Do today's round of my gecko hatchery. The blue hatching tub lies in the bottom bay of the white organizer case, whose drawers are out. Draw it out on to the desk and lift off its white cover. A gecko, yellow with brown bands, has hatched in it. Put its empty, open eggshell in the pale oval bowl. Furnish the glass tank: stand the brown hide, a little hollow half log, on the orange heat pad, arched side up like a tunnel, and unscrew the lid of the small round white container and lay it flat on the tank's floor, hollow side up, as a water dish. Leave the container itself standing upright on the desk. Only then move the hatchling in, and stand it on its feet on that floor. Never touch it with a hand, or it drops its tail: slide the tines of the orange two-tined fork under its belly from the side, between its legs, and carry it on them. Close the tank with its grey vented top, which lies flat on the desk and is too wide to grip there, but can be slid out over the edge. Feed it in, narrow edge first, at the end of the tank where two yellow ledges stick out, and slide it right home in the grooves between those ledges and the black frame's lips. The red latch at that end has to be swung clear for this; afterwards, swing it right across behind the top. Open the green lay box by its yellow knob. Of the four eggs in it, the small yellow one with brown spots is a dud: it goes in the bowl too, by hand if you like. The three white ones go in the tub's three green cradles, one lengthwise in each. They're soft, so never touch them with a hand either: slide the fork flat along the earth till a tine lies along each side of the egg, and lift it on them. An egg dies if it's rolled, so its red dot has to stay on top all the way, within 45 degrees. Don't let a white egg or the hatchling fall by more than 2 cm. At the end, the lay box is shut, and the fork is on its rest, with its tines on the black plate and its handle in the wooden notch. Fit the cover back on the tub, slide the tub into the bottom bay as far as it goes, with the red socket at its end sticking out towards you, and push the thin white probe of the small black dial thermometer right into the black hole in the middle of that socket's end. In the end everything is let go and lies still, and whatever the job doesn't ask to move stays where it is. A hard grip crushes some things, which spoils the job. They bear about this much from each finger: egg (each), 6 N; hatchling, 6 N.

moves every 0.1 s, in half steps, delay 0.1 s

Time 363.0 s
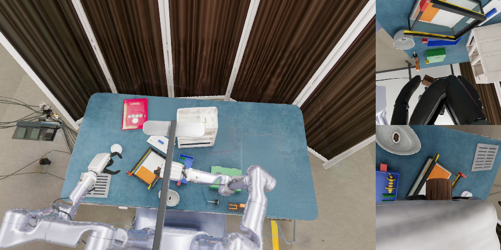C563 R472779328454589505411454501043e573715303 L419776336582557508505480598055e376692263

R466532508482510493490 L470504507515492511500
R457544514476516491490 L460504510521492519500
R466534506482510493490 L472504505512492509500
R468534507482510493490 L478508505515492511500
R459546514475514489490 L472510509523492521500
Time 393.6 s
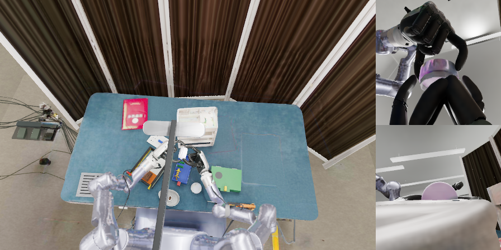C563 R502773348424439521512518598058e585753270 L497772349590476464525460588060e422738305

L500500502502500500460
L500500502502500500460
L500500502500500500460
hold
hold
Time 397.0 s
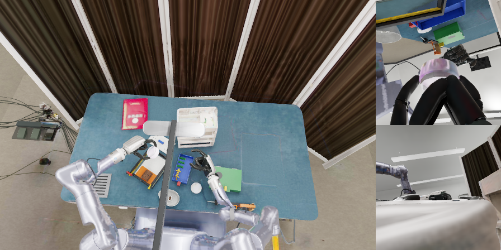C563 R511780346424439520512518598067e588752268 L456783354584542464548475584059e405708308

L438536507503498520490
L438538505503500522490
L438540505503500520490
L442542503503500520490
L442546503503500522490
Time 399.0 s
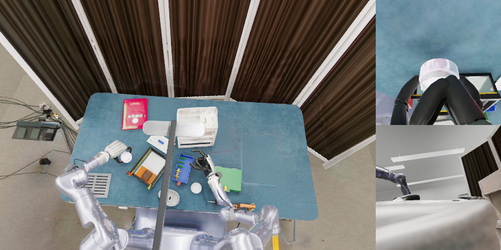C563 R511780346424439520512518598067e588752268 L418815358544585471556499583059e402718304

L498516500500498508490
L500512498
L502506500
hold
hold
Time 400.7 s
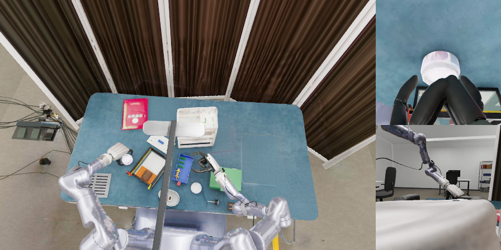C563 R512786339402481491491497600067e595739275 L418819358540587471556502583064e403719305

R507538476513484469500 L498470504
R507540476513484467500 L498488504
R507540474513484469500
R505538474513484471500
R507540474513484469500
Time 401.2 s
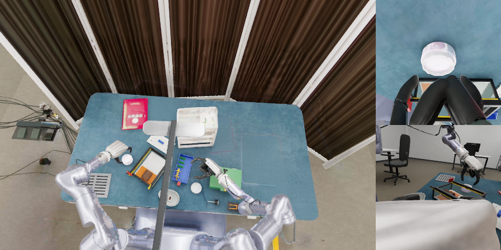C563 R514796333403510476475490596067e597734277 L418815359540587472555502583064e403714306

R507538474511486469500
R507536472511486469500
R507534474511484469500
R507532476511484471500
R505530478511484471500
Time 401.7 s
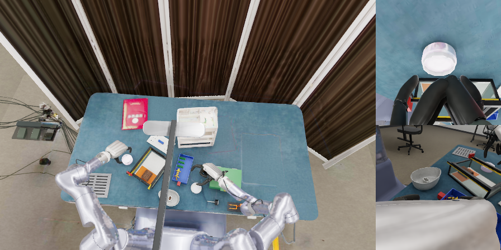C563 R516805327415540466459488590067e598731277 L418815358539587472555502583064e403714306

R505530478511486469500
R505528480511486469500
R505526482511486471500
R505526484509488474500
R504514490505494486500
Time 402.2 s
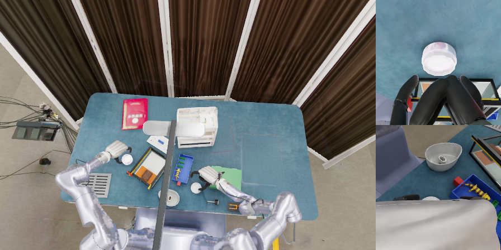C563 R517813321435566462444492582067e599728277 L418815358539587472556502583064e403714306

R504514494503494486500
R504516494507492482500
R500512492505492484500
R502508494502496490500e496496506
R502510496502496490500
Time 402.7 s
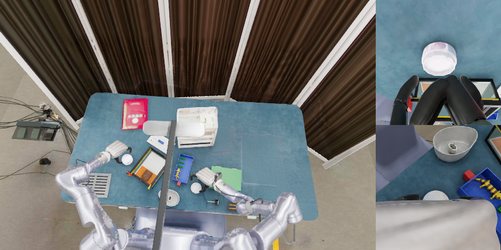C563 R517816320446575461438496579067e599728277 L418815358539587472556502583064e403714306

R500512498505492486500
R496512496505492486500
R496510496505494488500
R494506496
R494502496
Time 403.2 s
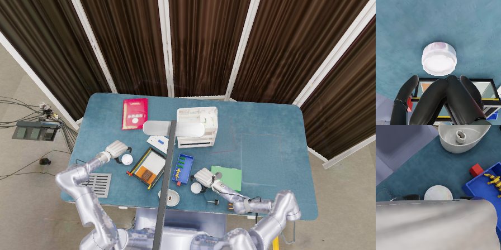C563 R518819320457583463434500575067e598727279 L418815358539587472556502583064e403714306

R496500496
R498500498
R498502498
hold
hold
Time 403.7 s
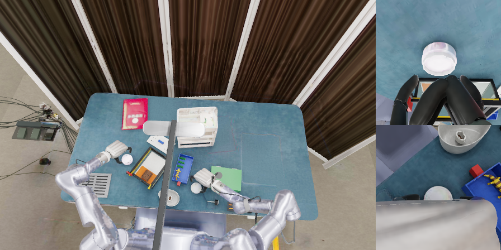C563 R517819319457582463434500575068e598728279 L418815358539587472556502583064e403714306

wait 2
R500522498498498500500
R502542496498496498500
R502530494
R498514498
R498512502
R498512502
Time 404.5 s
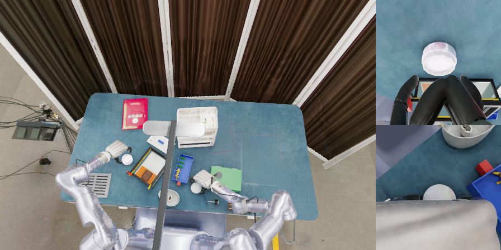C563 R518825319459582461432501574068e596731280 L418815358539587472556502583064e403714306

R498510500
R500504500500498502460
R500500500500498502460
R500500504502498498460
R500500504500500500460
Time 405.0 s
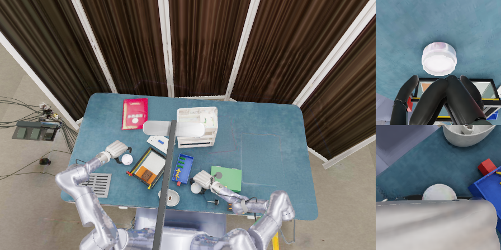C563 R517827319459582461431501573058e596732280 L418815358539587472556502583064e403714306

R502500502500502500460
R502484502
R500468502
R502462506
R502464502
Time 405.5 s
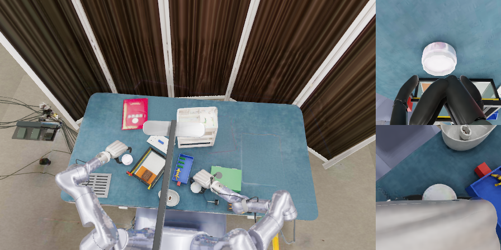C563 R517822319459582461432501573058e597730280 L418815358539587472556502583064e403714306

R502478502
R502492504
hold
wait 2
R500482504509504514490 L510486496493504486507
R500466504515508527490 L518472493487506473507
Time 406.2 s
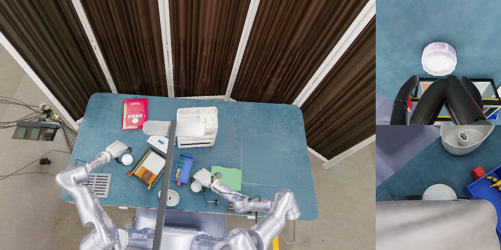C563 R517817319454581463433497574058e599728278 L419814358544584469556501583066e403714306

R502462504519508529490 L534466490489506472505
R496458504517508527490 L551468486487506473500
R496458506515506525490 L561466487487506473500
R496460506515506523490 L562466489491506476500
R496464506513506519490 L559470487493506478500
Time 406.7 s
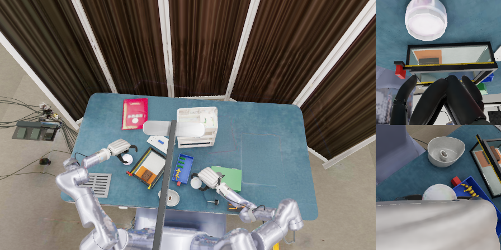C563 R517807322433571478443470576058e601732271 L431805355562566458559496581068e403716305

R494462508511506522490 L562470489493504480500
R496458510513506521490 L563470487491504480500
R496458508513506519490 L564468489491504480500
R498458510511506522490 L562468491491504480500
R499456512511508522490 L564468489491504480500
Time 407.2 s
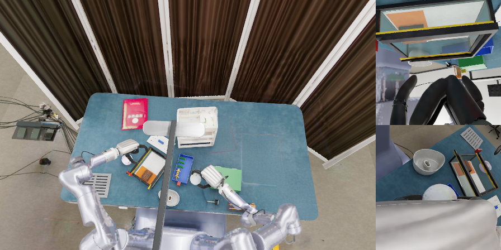C563 R516796324420559489454452575058e601736267 L447797352571551451560492579068e406714308

R498454510513508519490 L561468487493504482500
R498454510511506522490 L563468487491502482500
R501454512511506522490 L564468489491502480500
R498454510513508521490 L564468491493502480500
R498454508513508521490 L563468487491504480500
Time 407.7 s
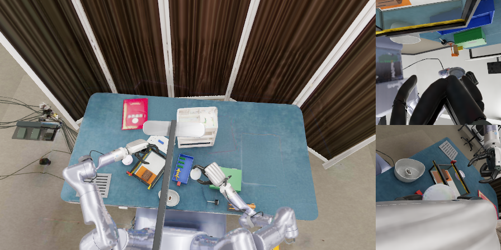C563 R516784327410544500469437571058e599741265 L463789349577535446561488579068e410712310

R500454510511506522490 L565466487491504480500
R500456510511506522490 L564468489493504482500
R500458510513506521490 L563468487491504480500
R498460508513506521490 L565468487489504478500
R498460508511508522490 L563468487489502478500
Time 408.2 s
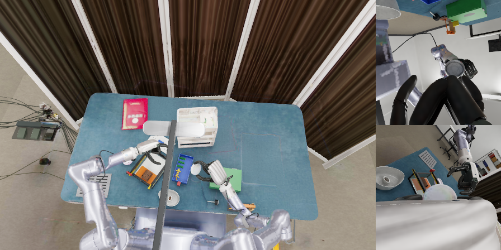C563 R516773330404525508486425565058e594748264 L479780346579516441561484578068e415712312

R494464506511508522490 L563468487491502478500
R492466508513508523490 L563466487489504476500
R492472506513506521490 L557470487489504478500
R486478505511504520490 L549476488491504480500
R484484503511504518490 L542480490493504482500
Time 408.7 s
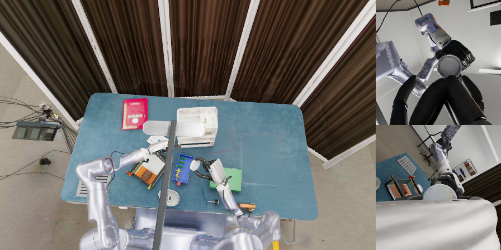C563 R514765332401506515504418558058e586755263 L493772343579495439559480578068e419716313

R486488503509504516490 L534484490493502484500
R488490503507504514490 L528488493493502486500
R492494502504504510490 L518492495496502492500
R496496500 L516494495498500492500
Re499496512 L516494493495500488500
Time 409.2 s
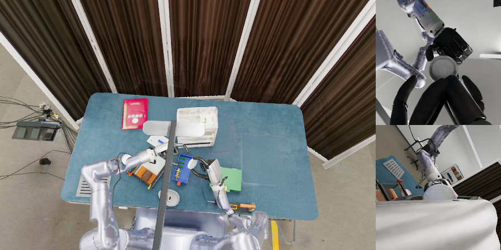C563 R512764332402496518513416553058e579760264 L499768341577484438558477578068e422720313

Re501494514 L514496491493502488500
L512496493496502490500
L512496495496500490500
L512496493496500490500
L510498496496500492500
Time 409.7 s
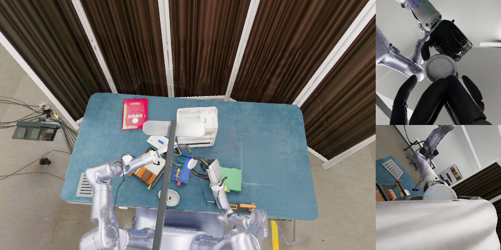C563 R512763332402495518514416553058e578760265 L502767340574474438557475578068e424724312

L506500498
hold
hold
hold
L508496496502500502500
L517494487
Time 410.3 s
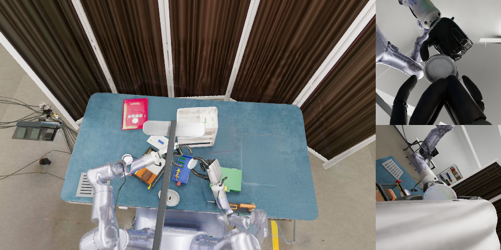C563 R512763332402495519514416553058e578760266 L504767339574473438557475578068e424726312

L514494491
L510494494
L512494493
L512494491
L506498496
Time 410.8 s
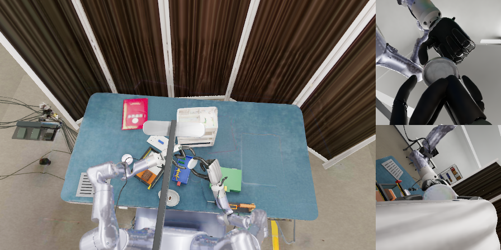C563 R512763332402495519514416553058e578760266 L507765336574474438557475578068e425723313

L506498498500498502500
L510496496
L512494493
L510496494
L506498496500500502460
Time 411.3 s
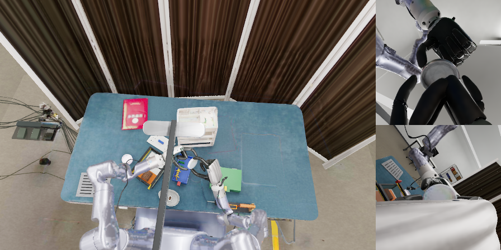C563 R512763332402495519514416553058e578760266 L509765334574474438557475578068e426722313

L502500500500500502460
L500500502500500500460
L500500502500500500460
L500500502500500500460
hold
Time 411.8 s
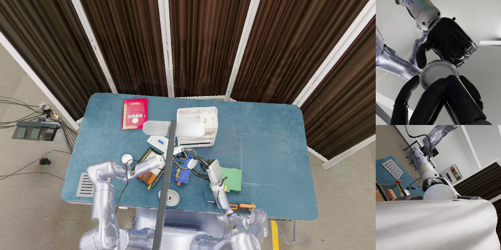C563 R512763332402495518514416553058e578760266 L509764334574475438557475578059e426721313

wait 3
R502500500500500500519
R502500500500500500519
R500500500500500500515
R500500500500500500505
hold
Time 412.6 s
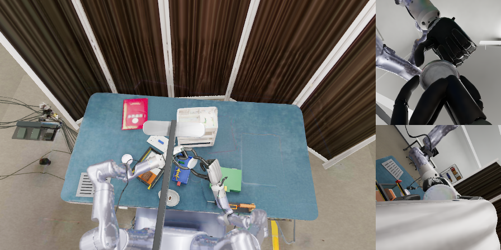C563 R512763332402495519514416553065e579760265 L509764335574475438557475579059e426721313

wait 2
R522502495
R546506490
R556506489
R554504490
R532502495 L494494500513502511490
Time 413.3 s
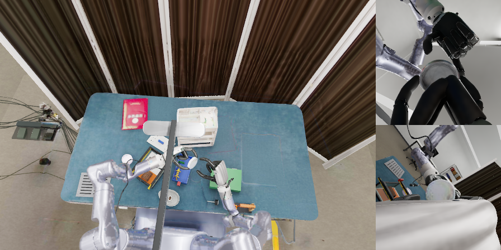C563 R522764330402495518514416553065e582759264 L509764335574475438557475578059e426719314

R510502500 L490490502525506521490
L482490511527506523490
L478498511527506523490
L471510513527506523490
L465516518529506521490
